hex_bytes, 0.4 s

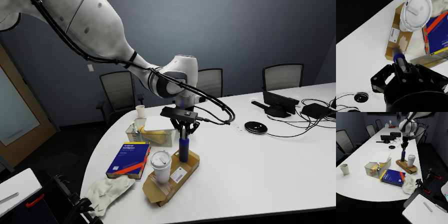R 36 375 471, -6 100 3, -87 -7 50, 24. Camera 590, -5 46 89, 99 11 0

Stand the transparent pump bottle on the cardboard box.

80280180F7ED7F37EA72B
